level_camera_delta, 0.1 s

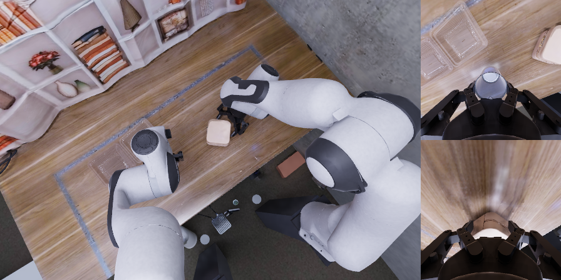R 64 1016 325, -40 86 -32, 63 0 -78, 85. L -163 930 159, 0 100 2, 98 0 17, 67. Camera 1042, 0 97 25, 100 0 0

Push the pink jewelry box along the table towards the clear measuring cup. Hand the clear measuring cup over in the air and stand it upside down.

R490499485501502498500 L498454491503502494460
